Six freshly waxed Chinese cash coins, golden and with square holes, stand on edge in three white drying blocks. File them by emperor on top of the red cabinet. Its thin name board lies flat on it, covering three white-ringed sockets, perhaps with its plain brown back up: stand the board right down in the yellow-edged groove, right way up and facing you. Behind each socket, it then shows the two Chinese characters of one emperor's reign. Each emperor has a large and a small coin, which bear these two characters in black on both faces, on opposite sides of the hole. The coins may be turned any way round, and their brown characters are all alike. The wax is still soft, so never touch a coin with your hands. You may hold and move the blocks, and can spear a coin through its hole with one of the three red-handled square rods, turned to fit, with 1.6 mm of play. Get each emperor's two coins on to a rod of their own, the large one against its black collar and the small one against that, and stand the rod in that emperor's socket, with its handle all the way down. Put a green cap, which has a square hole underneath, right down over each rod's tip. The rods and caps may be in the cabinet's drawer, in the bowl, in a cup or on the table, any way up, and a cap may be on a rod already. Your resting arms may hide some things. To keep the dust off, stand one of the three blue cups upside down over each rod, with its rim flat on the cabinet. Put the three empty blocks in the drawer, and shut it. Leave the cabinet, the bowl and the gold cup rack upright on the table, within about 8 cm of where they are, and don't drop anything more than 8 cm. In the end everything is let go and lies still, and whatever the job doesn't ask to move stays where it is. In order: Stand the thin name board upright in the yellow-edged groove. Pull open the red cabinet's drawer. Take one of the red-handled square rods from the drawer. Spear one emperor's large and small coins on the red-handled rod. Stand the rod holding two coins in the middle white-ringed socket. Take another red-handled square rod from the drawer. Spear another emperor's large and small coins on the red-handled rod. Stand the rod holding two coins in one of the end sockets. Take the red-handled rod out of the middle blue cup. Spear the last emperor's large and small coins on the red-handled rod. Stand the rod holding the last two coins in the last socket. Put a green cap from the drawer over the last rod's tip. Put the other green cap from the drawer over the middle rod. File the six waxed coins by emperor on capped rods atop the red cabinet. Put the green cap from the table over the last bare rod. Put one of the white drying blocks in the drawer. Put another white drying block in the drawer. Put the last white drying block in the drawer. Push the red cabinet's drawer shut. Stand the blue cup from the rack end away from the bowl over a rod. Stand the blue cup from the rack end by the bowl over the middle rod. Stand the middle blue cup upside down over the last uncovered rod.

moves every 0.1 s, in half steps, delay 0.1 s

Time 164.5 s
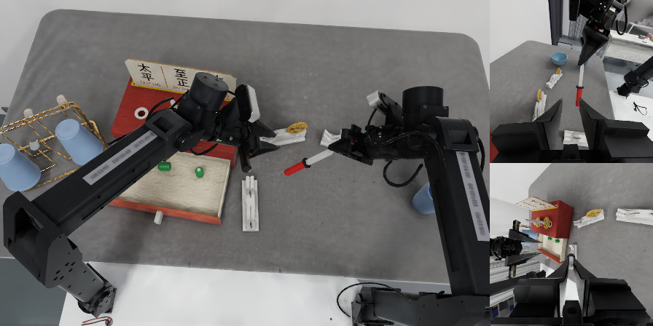C567 R546666329435572525574567502009 L520666332586551506515486402029

R461504514489498511491
R457506513489496511491
R475504509494500506491
R481504509496500506491
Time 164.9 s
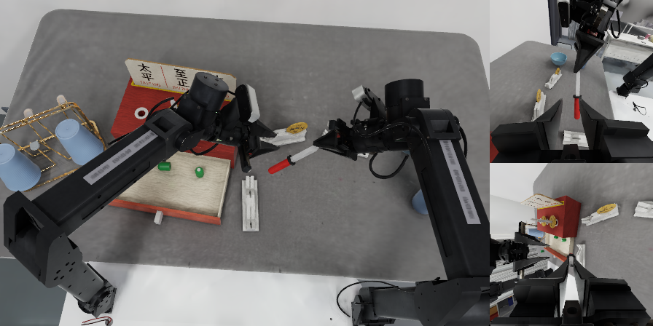C567 R539666331430569520570571500009 L520666332586551505515485402029

R479504509496498506491
R479506509494498506491
R484504507496498506491
R486504505
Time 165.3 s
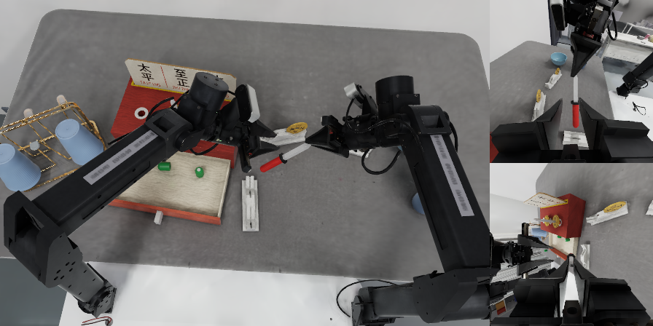C567 R535666333427566517567574499009 L520666332586551505515485402029

R486504505496500504491
R486506505496500504491
R488506507496498504491
R492504506
